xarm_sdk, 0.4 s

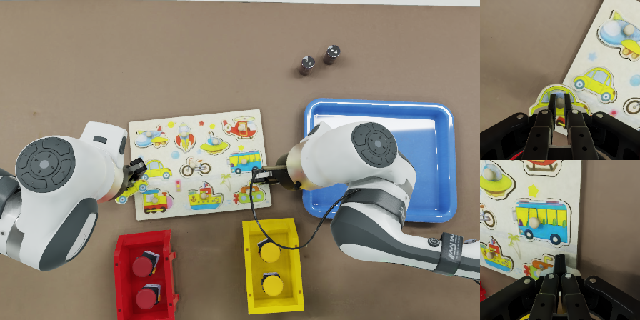R 498 -65 19, -6 42 -90, 9 -90 -43, 2. L 484 222 63, 1 0 -100, 53 -85 0, 12. Camera 423 -11 867, 14 0 -99, 0 -100 1
right.set_servo_cartesian([497.8, -64.7, 19.3, -154.7, 0.8, 6.4])
right.set_gripper_position(16)
left.set_servo_cartesian([484.1, 222.1, 62.6, 179.9, -0.4, 31.9])
left.set_gripper_position(119)

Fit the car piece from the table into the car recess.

right.set_servo_cartesian([498.5, -64.7, 5.4, -155.1, 0.0, 6.4])
right.set_gripper_position(11)
left.set_servo_cartesian([518.4, 185.2, 62.3, 179.9, 0.0, 9.9])
left.set_gripper_position(0)
